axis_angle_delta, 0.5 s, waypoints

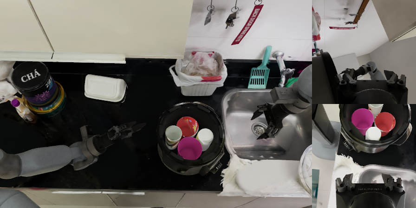R 421 -339 470, -4 24 -97, 99 14 0, 74. L 415 76 477, 29 -82 50, -36 39 85, 80. Camera 29 10 1308, 49 1 -87, 5 -100 2

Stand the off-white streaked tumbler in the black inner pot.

right position: 0.0 -0.6 0.1; rotation: 0.01 0.43 -0.90 0.3; gripper: 7.5
left position: 0.0 0.0 0.0; gripper: 8.0
